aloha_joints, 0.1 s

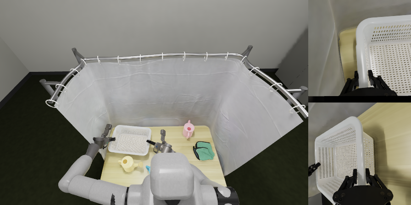R joints 20 3 -47 -84 89 19 -41, 464 141 101, 53 57 -63, -8 -70 -71, 20. L joints -60 75 87 -80 -87 29 -2, 500 468 100, 57 -8 -82, -12 -99 1, 23. Camera -95 60 1265, 66 2 -75, 1 -100 -2
[-1.054, 1.310, 1.511, -1.396, -1.515, 0.507, -0.028, 0.32, 0.348, 0.046, -0.815, -1.463, 1.549, 0.330, -0.723, 0.27]

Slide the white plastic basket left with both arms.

[-1.049, 1.307, 1.516, -1.374, -1.503, 0.497, -0.040, 0.00, 0.369, 0.048, -0.846, -1.441, 1.564, 0.300, -0.713, 0.00]
